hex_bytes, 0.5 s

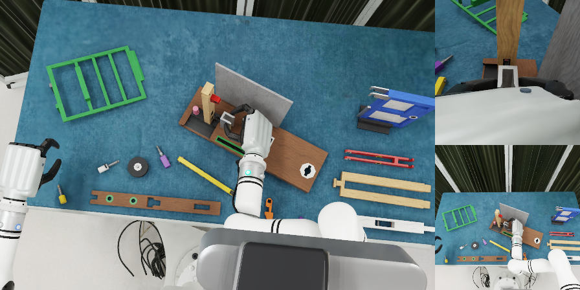R 29 1000 282, -75 50 44, 48 -4 87, 22, tips -9 79 131, -8 125 138, -15 90 84, -33 89 79, -52 94 76. L -368 918 175, 38 79 49, 7 -55 83, 25, tips -7 69 135, -5 117 141, 6 84 87, 23 85 82, 42 91 79. Camera 1118, 0 98 21, 100 0 0

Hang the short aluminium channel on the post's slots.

8477F687C7F98047FEFFF800800800800800800800800800800800800800800800800800800800800800B24800800800800800800800800800800800800800800800
